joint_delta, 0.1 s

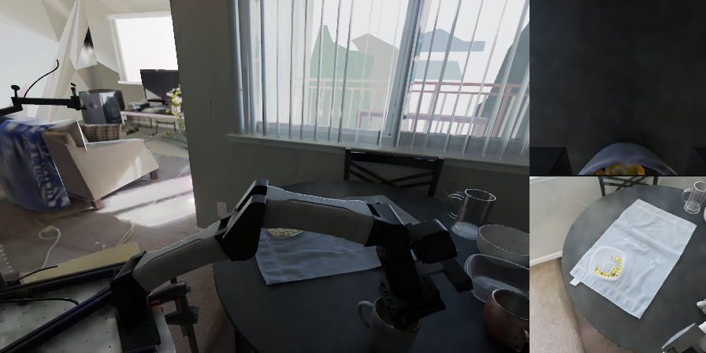R joints -36 151 143 -56 0 0, 456 -337 76, 34 -25 -90, -60 -80 0, 27. Camera 7 -527 587, 50 77 -40, 84 -54 0

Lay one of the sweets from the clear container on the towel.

R500506516489500500502
